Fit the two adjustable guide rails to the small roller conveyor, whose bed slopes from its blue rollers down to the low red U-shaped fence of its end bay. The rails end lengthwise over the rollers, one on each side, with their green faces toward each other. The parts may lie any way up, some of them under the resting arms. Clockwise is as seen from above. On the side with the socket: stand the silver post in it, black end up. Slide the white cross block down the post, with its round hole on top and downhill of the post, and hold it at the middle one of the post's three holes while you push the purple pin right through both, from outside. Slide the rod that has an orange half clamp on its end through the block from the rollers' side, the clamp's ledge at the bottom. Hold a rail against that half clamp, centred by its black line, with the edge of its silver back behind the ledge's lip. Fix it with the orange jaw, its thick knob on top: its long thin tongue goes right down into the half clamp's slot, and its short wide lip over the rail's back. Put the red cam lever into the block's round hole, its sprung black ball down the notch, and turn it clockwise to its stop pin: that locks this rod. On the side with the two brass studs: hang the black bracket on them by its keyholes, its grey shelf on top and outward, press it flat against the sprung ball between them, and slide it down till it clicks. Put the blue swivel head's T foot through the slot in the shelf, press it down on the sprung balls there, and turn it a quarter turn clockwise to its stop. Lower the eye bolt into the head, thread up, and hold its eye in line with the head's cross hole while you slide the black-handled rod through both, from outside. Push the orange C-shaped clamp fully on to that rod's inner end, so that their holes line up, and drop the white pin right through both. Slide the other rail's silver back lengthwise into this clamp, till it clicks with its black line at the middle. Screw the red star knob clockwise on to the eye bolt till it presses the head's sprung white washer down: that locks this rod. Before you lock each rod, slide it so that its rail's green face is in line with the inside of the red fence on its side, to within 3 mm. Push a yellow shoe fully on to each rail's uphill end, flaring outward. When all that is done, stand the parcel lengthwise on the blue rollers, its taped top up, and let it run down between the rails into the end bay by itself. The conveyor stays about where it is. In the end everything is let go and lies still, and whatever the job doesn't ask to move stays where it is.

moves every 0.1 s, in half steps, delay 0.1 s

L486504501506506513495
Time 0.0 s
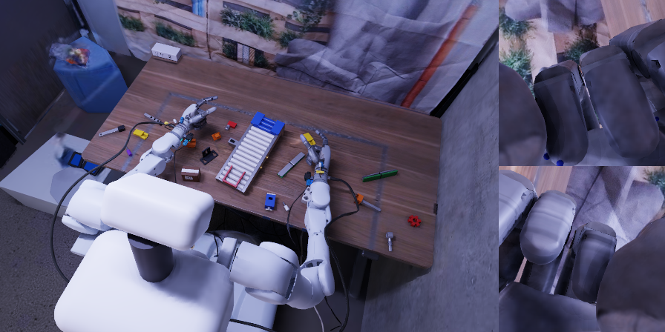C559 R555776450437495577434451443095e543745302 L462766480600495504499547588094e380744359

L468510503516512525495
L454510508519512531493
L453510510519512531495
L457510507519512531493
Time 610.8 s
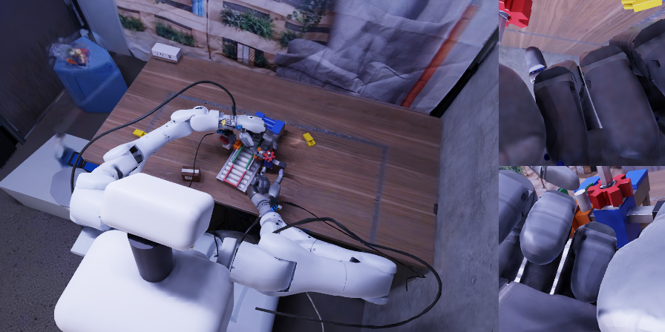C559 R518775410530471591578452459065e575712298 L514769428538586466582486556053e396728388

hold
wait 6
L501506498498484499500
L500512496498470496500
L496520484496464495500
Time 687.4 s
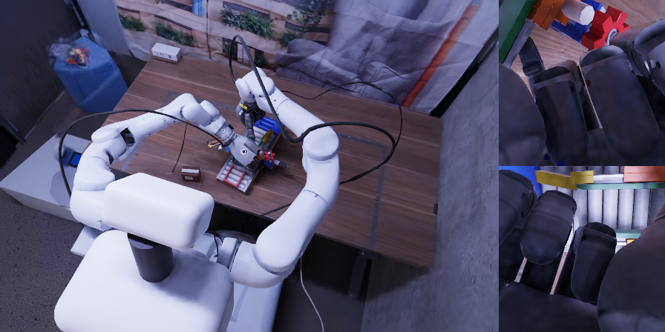C559 R501759441542583463513454412064e541676364 L497783425535580550586495448024e390713397

L491470483
L493480489
L495496497e490490501
L495504497e494492503
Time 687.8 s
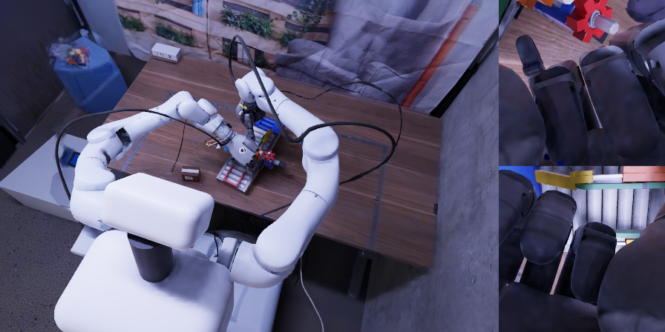C559 R501759441543583463513454412064e541676364 L497778423536579550585494448024e388713397

L494504499
L494504499
L494504499
L497504498
L497504498
L497504498
L497504498
L497504498
L497504498
L497504498
L497504498
L497502498
hold
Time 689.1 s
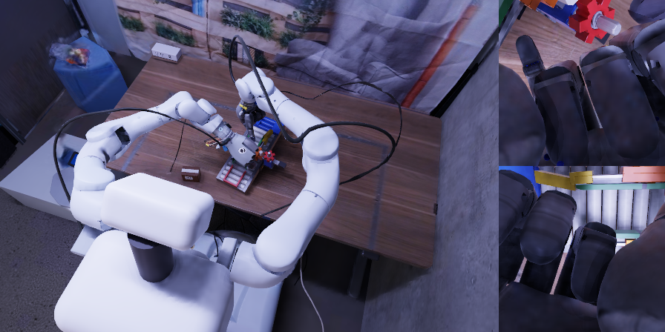C559 R501759441543582463513454412064e541676364 L496779423536579550585494448024e387712397

hold
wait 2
R515496506507510504500
R529492510511518509500
R540490511516524512500
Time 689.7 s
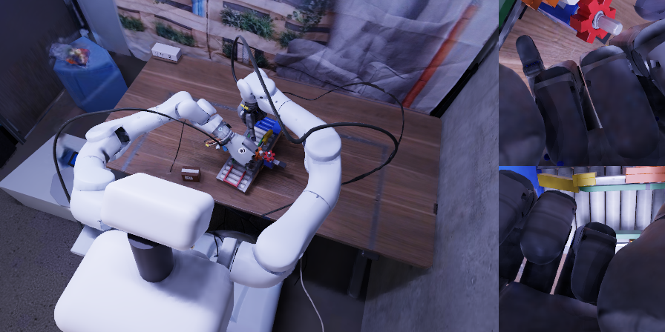C559 R503759442540584463510456411064e544676363 L496779423536579550585494448024e387712397

R540490511519526515500
R541490509519528515500e561494459
R542488510519528515500e554496457
R545488510520528514496
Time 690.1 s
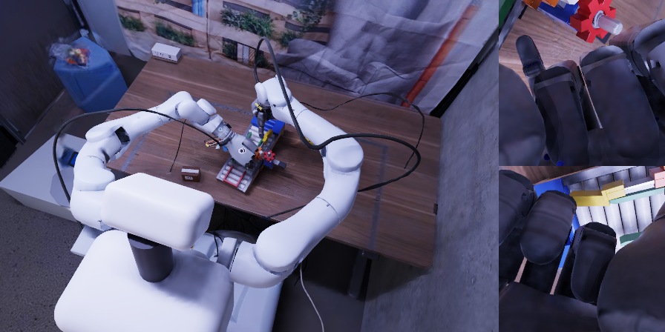C559 R511757445524592469496469405064e556676355 L496779423536579550585494448024e387712397

R545490510520530514500
R540494507519528515500
R539494508519528515500
R543494509519528515500
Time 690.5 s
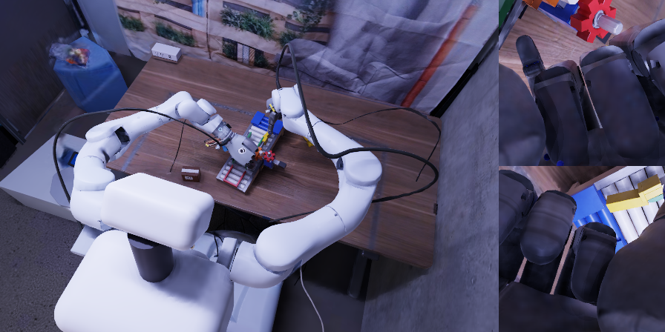C559 R521754447509597479478481404062e565678347 L496779423535579550585494448024e387712397

R541496509519528515500
R541500509519528515500
R541504509519528515500
R542508508519530515496
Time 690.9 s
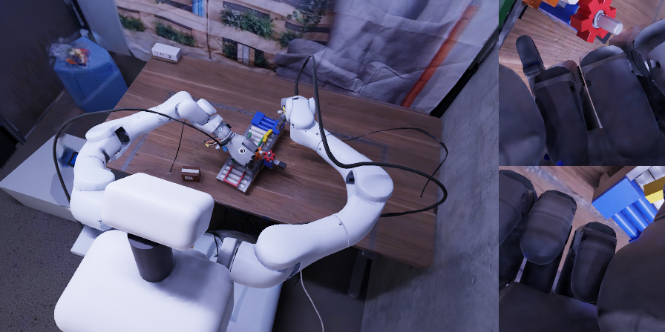C559 R530753450496600492460492409062e570683339 L496779423535579550585494448024e387712397

R542510508519530515500
R542516508519528515500
R542520510517528514500
R543530509517530514500
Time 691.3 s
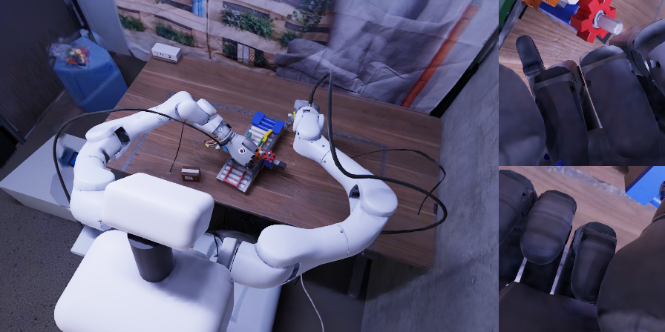C559 R540755453486599509442499418058e573690333 L496779423535579550585494448024e387712397

R541538509519528515500
R540554507516528516500
R543566506516528516500
R529550502510518510500
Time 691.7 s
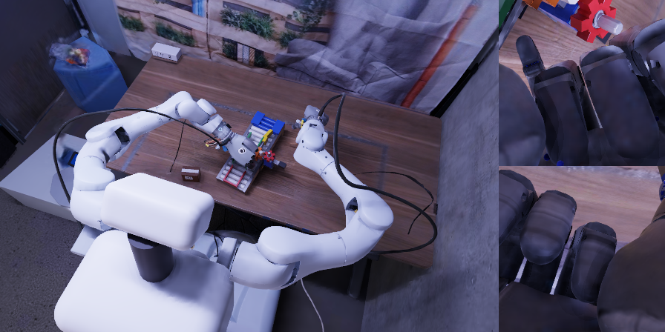C559 R547761455480595523429502430058e573699329 L496779423535579550585494448024e387712397

R522554501508516509500
R526556510513518510500
R528568504510520510500
R527574501508520509500
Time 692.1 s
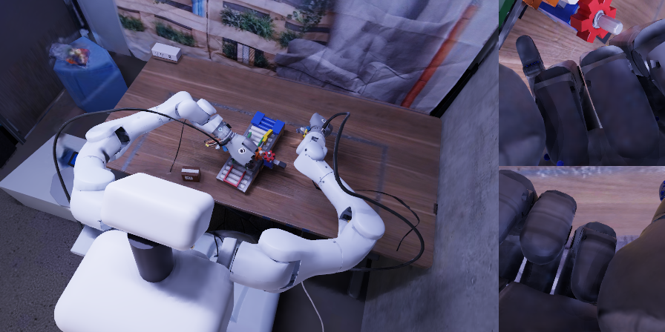C559 R554772457478591536419503441058e569710326 L496779423535579550585494448024e387712397

R525568505510518510500
R522566501508514509500
R517548498506510506500
R513538501504510505500
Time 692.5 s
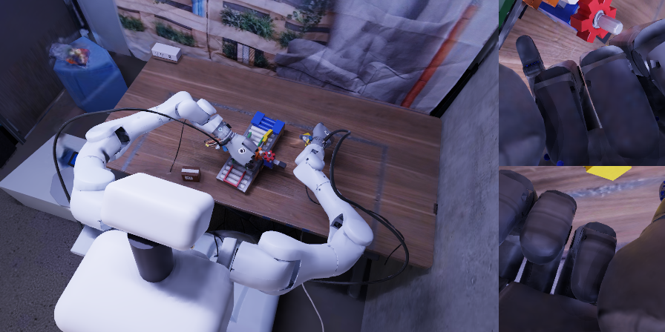C559 R559785458477587544413502451058e565719324 L496779423535579550585494448024e387712397

R511532504504508505500
R510530503504508505500
R509524500502506504500
R506520501502504504500
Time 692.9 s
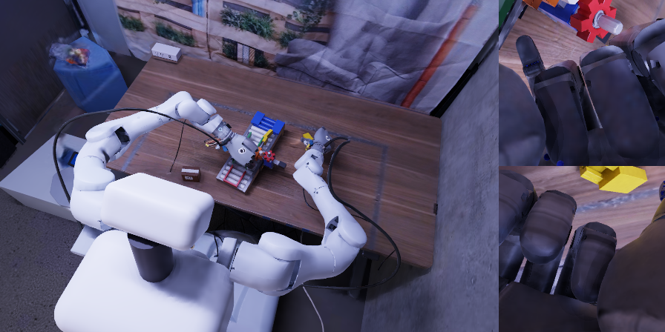C559 R561790459478585548411502455058e562723324 L496779423536579550585494448024e387712397

R506516501503504502500e486518497
R506516501503504502500
R504516500502504504500
R506514501501504503500
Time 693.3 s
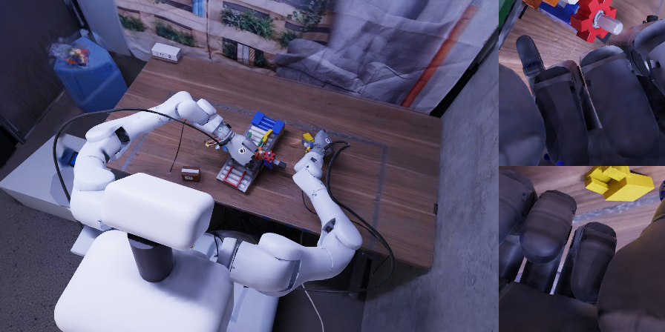C559 R562794459477583550410501457058e559726324 L496779423536579550585494448024e387712397

R503508502
R501504503
hold
hold
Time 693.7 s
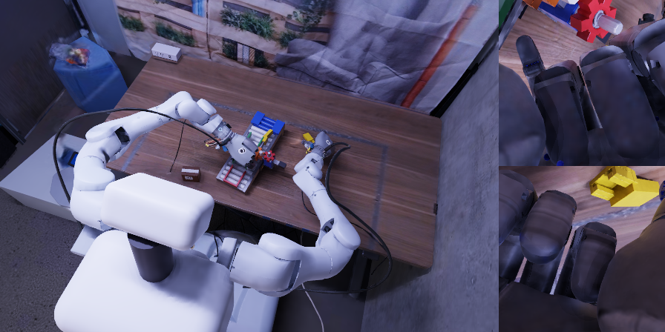C559 R563795459477583550409500458058e558726324 L496779423536579550585494448024e387712397

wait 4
R504510500503502499490
R512522500503502499490
R508534502500500500493
R502534508
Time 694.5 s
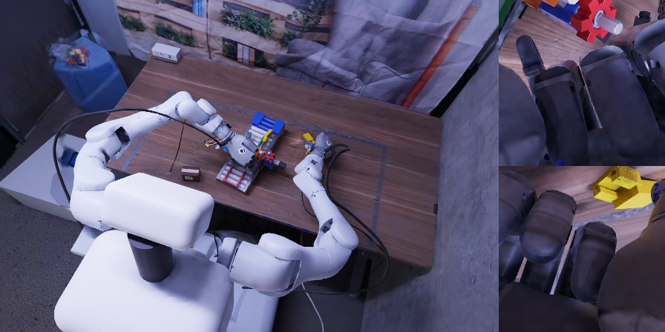C559 R564797460478582552409501459046e558727324 L496779423536579550585494448024e387712397

R494526510
R494518510
R496512507
R498508503
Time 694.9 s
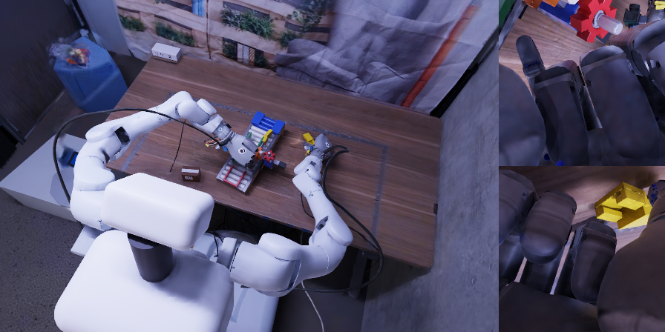C559 R564802462478582552409501459043e554729327 L496779423536579550585494448024e387712397

R499504502
hold
R498502499500500500460
R498502499500500500460
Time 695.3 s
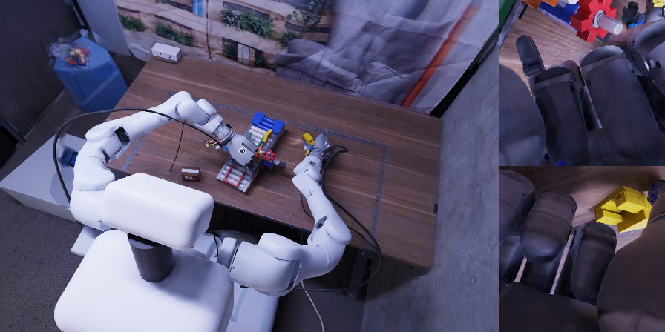C559 R564802462477582552409501459035e554729328 L496779423536579550585494448024e387712397

R501504498498500499477
R501502498498500499477
R501502498498500499477
R499500497
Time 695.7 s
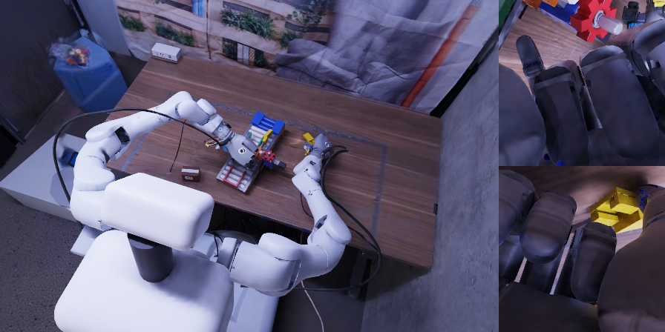C559 R564802463478582552409501459026e554729328 L496779423536579550585494448024e387712397

R499498497
R498490499
R498486499
R500476500
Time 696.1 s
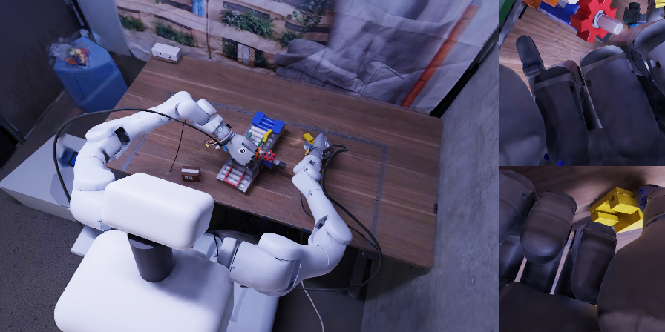C559 R563802462478583552409501459026e554728328 L496779423536579550585494448024e387712397

R502468501
R502464501
R499462502
R499476502
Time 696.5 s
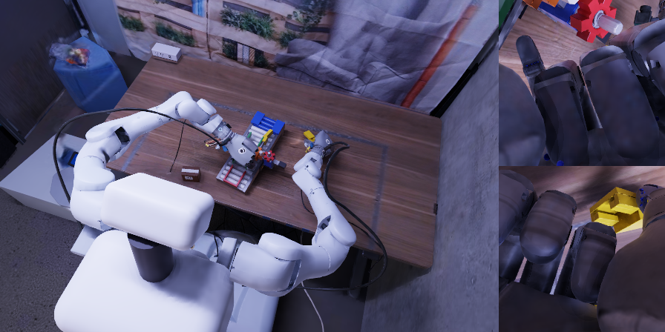C559 R563796462478583552409501459026e556727327 L496779423536579550585494448024e387712397

R501488503
hold
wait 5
R482488495500500512490
R464476491501500523490
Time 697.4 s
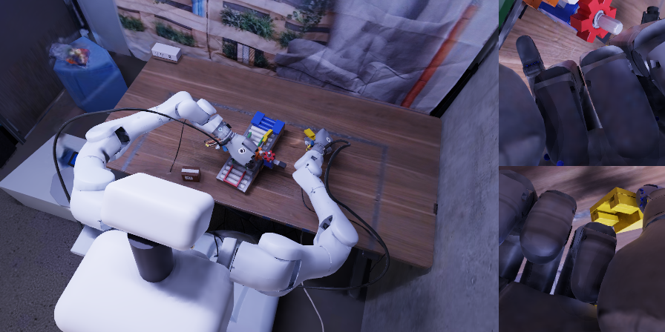C559 R564794462478583552409501459026e557726326 L496779423536579550585494448024e387712397

R450464487501502531490
R444460484501502535490
R442456485503502536490
R444454484503502536490
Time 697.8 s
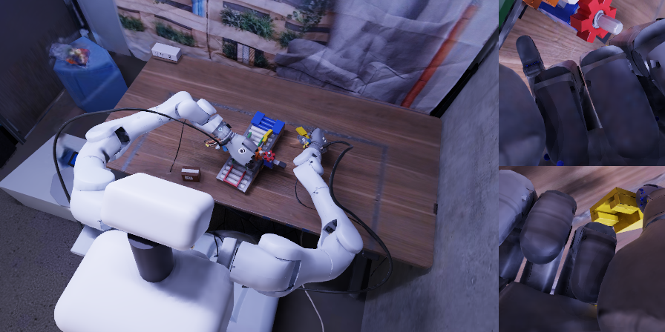C559 R552787459459575552411479460026e560726322 L496779423536579550585494448024e387712397

R443456483500502537490
R444456484500502537490
R444456484502502538490
R444458484502504538490
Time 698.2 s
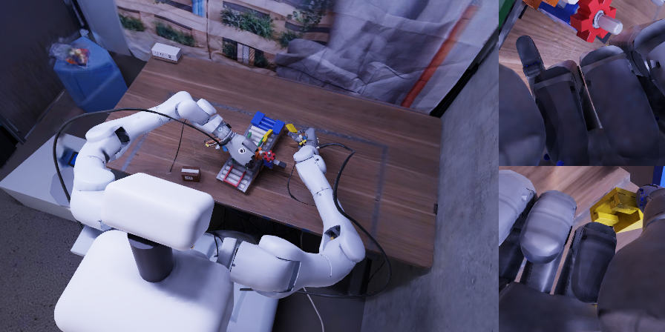C559 R540778456441562552419456461026e561727318 L496779423536579550585494448024e387712397

R443458483500504537490
R443456483500502537490
R444456484502502538490
R444458484502504538490
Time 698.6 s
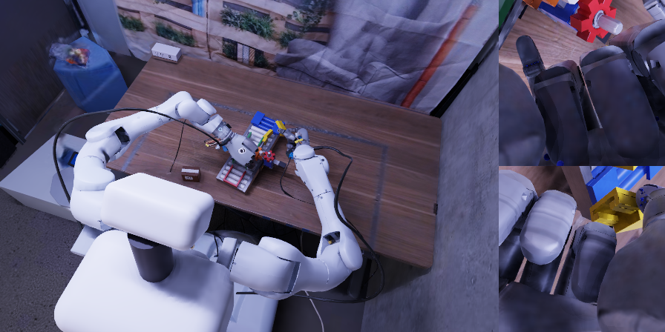C559 R528770453428544553433436462026e559730315 L496779423536579550585494448024e387712397

R444460484500504537490
R446460485501504535490
R452464487502504533490
R455470486501502531490
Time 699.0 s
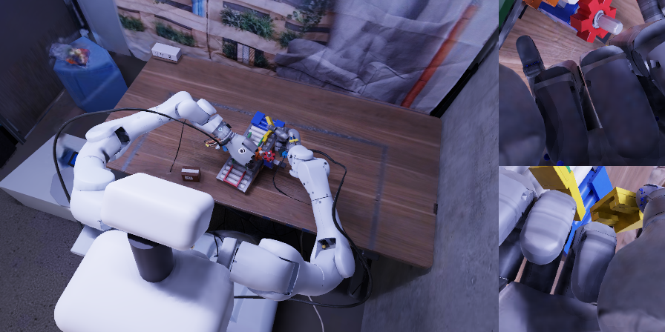C559 R516761450420524555451421463026e555735312 L496779423536579550585494448024e387712397

R477484492499502518490
R495496497
hold
hold
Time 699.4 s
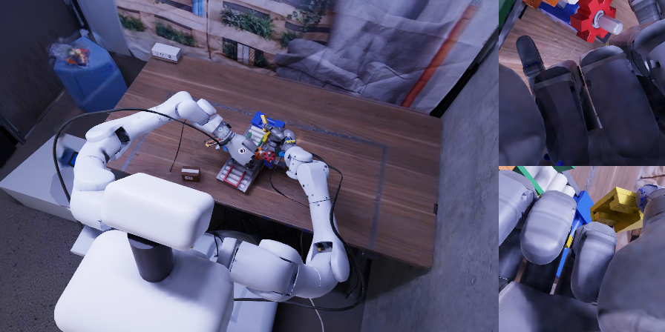C559 R512758449418515555460416464026e552738311 L496779423536579550585494448024e387712397

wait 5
L501478503501498498500
L501454507501494494500
L503426515503488490500
L500414521505484491500
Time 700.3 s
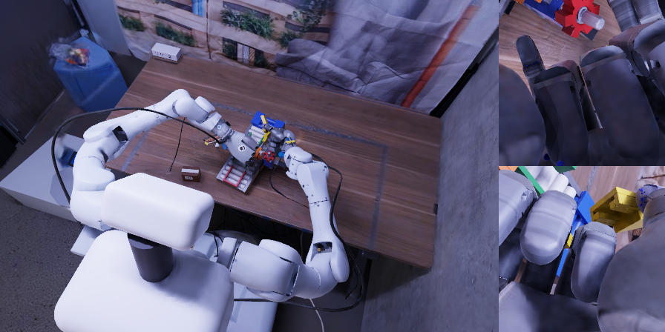C559 R512758448418515555460416464026e552738311 L497773423536578550587492451024e385711397

L501400526506480490500
L502392529505478487500e462470499
L503404536507474483500e455478490
L500420544511468481500
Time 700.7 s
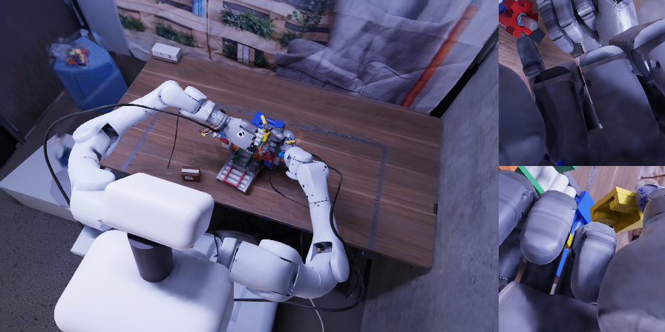C559 R512758448418515555460416464026e552738311 L498753427535574557592485463024e379708396

L499452538509466480500
L500480532506468481500
L501502531504468481500
L502512529505466480500
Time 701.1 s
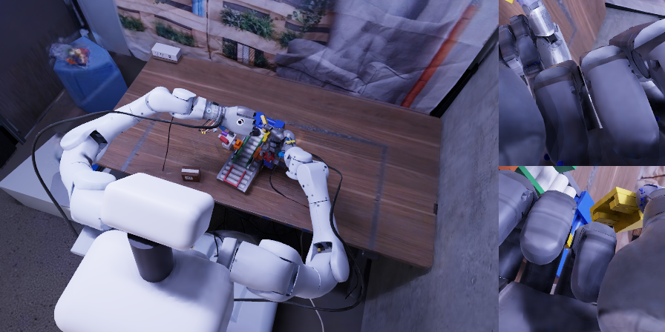C559 R512758448418515555460416464026e552738311 L499743435530565569595473484024e371710390

L502520524504468481500
L502524517500474484500
L504522514501480487500
L503516511501484489500
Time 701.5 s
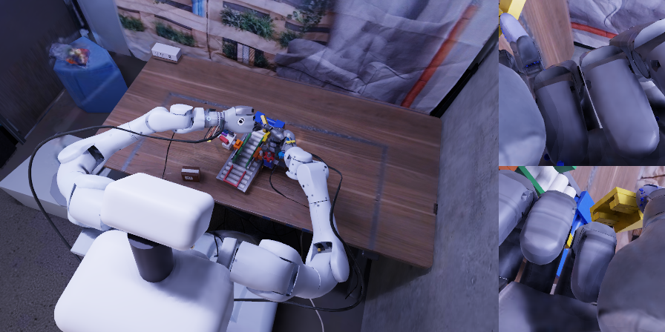C559 R512758448418515555460416464026e552738311 L499746442523559577592461502024e368718383

L503514506500488491500
L502512508500488491500
L504512509501488494500
L504512509501488494500
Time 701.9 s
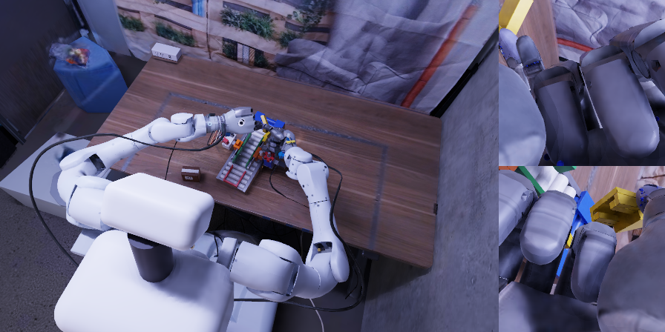C559 R512758448418515555460416464026e552738311 L499748444520557580589456509024e368723379

L506510506499492493500
L503508499
L501504498
hold
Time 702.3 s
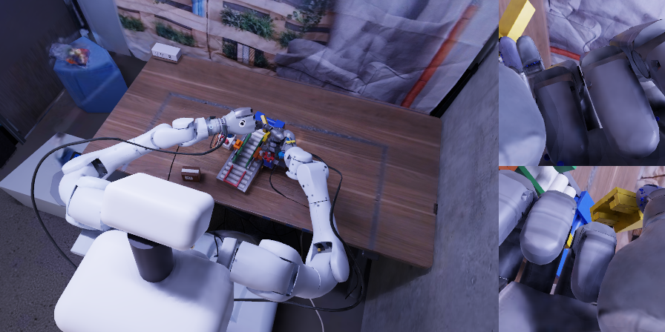C559 R512758448418515555460416464026e552738311 L500749445517556581587453514025e369726377

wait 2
L516502512
L533506523
L537508528
L536506525
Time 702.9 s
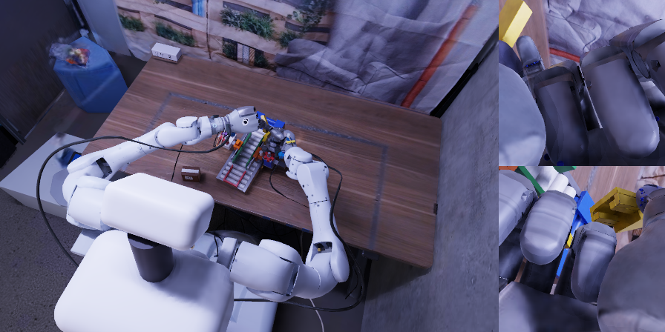C559 R512758448418515555460416464026e552738311 L502750447517556581587453515025e372727378

L531510522498502499500
L527512518
L517510514
L513512510500500500496
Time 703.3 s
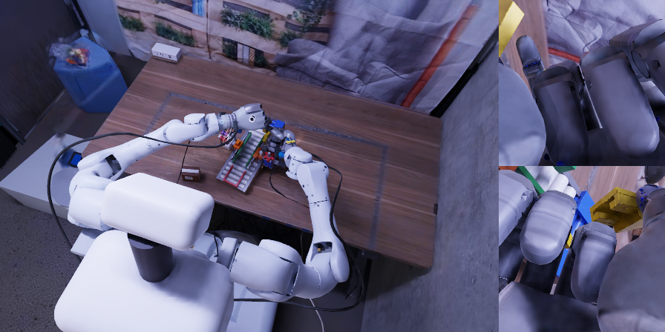C559 R512758448418515555460416464026e552738311 L508752452518557580587452514025e379728381

L509512508
L508514507
L504508505
L504508505
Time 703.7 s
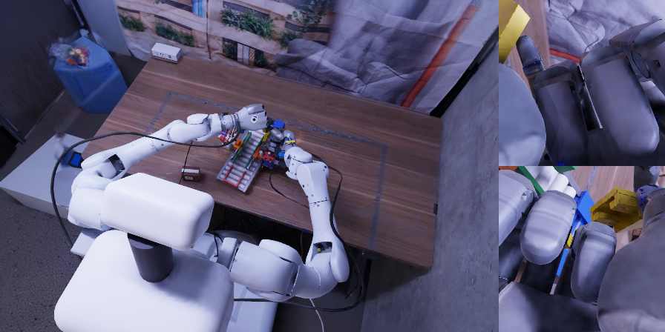C559 R512758448418515555460416464026e552738311 L510755454518557580587452514023e381729382

L506510506
L506510506
L505508503
L503502502
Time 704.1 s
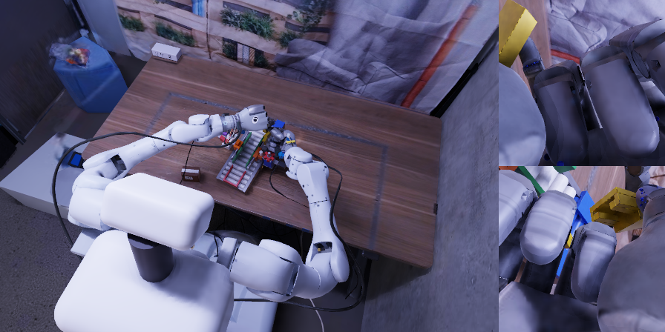C559 R512758448418515555460416464026e552738311 L511757454518557580587452514023e382729382

hold
L502500501500500500478
L501500503500500500478
L499500502499500502493
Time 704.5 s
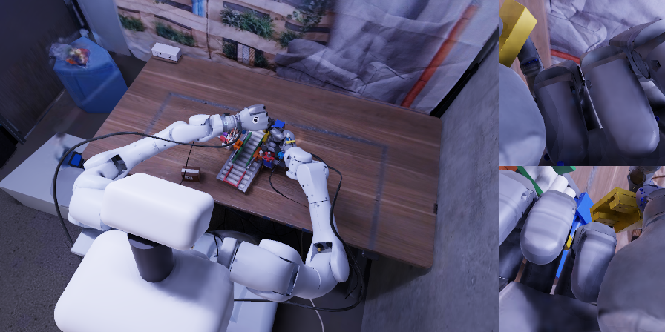C559 R512758448418515555460416464026e552738311 L511757454518557580587452514010e382729382

L500500500499500502493
L499500502500500500493
hold
hold
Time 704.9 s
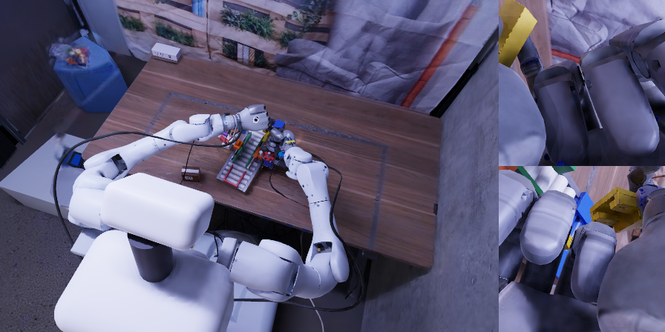C559 R512758448418515555460416464026e552738311 L511757455518557580587453514010e382729382

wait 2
R502500501500500500518
R502500501500500500518
R502500501500500500516
hold
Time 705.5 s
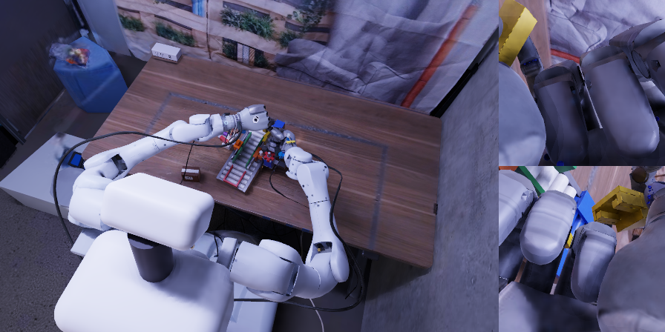C559 R512759448418515556460416464037e552738311 L511756455518557580587452514010e382729382

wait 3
R500498496
R503500490
R510502483
R510504478
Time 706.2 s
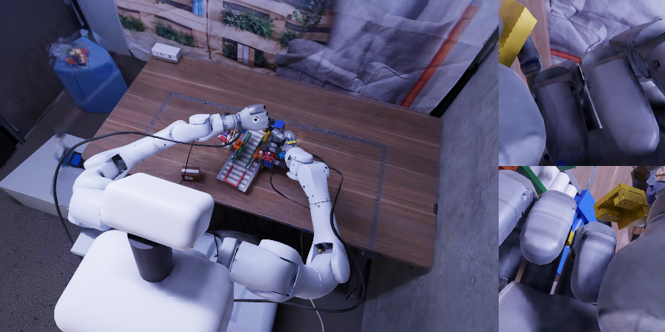C559 R513758448418516556459416464039e553738310 L511756455518557580587452514010e382729382

R505504482
R503506483
R503504483
R504506484
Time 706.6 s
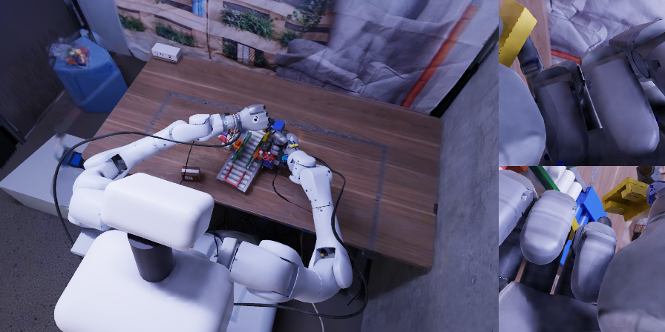C559 R515759445418516556459416464039e554737306 L511757455518557580587452514010e382729382

R503504483
R503504483
R502504485
R500504491
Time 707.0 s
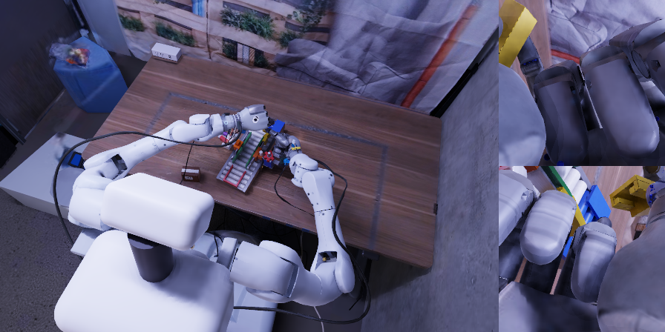C559 R516759442418516556459416464039e555737304 L511757455518557580587452514010e382729382

R498504496
R495502497
R495502497
R497502498
R497504498
R495504497
R495502497
R497502498
R497504498
R495504497
R495504497
R497504498
R517508491 L496512511497508510493
R537514487 L489526524493518521493
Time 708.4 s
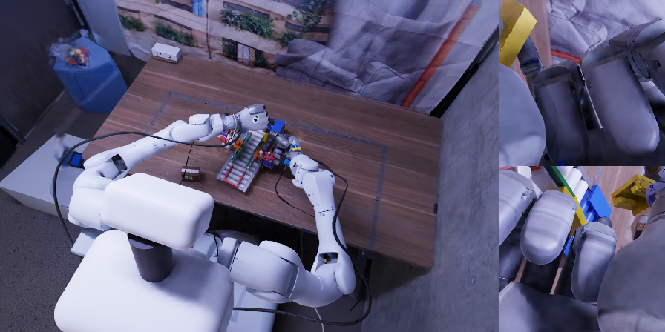C559 R517759441418515555460416463039e556737303 L511758454518558579588454514010e383728383

R551518483500492496500 L484524539492522526493
R548518481502484492500 L483516546495522525493
R522510485503476486511 L487516543493524524493
R494506490504470484511 L490518538493524524493
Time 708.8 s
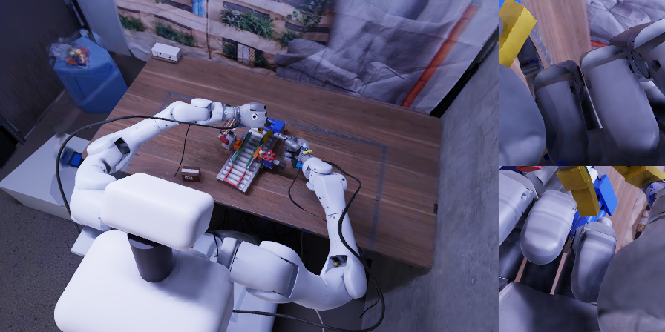C559 R525761438414517549460418458041e561732300 L508765460520566572595470501010e388719392

R478500494504466484515 L491518541493522524493
R480502495505468482511 L492518539493522524493
R478510499505468482511 L494516535494520522493
R474522501504468484507 L494512531495518520493
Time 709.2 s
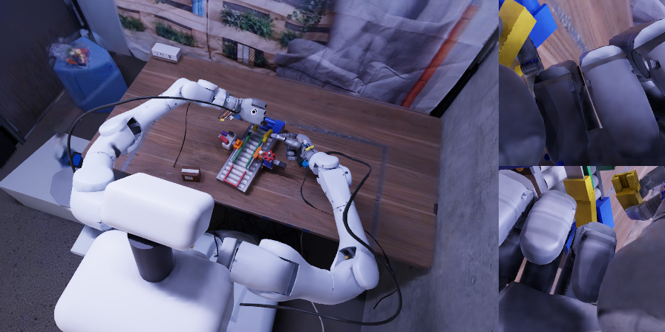C559 R523760437409525532461425447057e567725303 L505770465520573566598484488010e398708401

R479540509500480491500 L497510521496514516493
R486546513499494497500 L500506516496510511493
R486546508 L501506510498508508493
R485538505 L501506507499506506493
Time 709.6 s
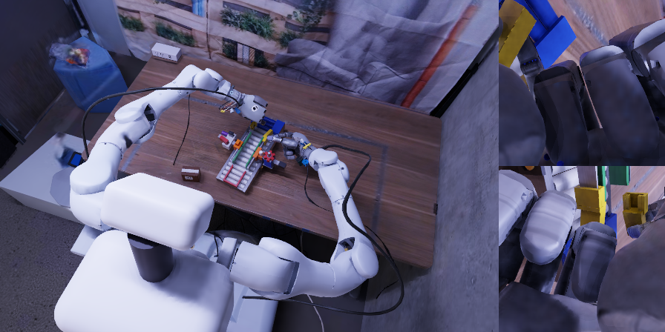C559 R520766439407532520463429440063e567724309 L504774470518577561597495478010e412698405

R491526504 L501502505
R493514501 L502506501
R497506498 L499510497499502502493
R497504498 L497516494
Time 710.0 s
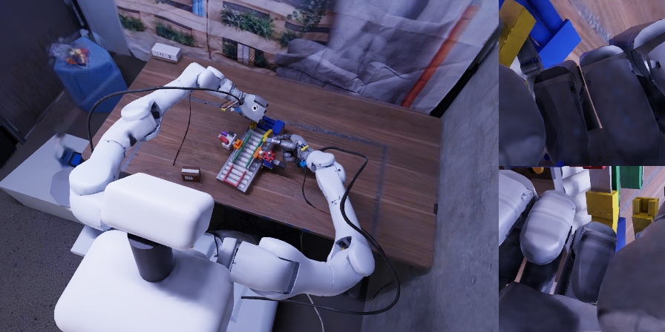C559 R518771440407531520463429440063e565725310 L503775471517578560597498476010e417696405

R497504498 L499516495
R497504498 L500514496
R495504497 L499516495499502502493
R495504497 L498512496
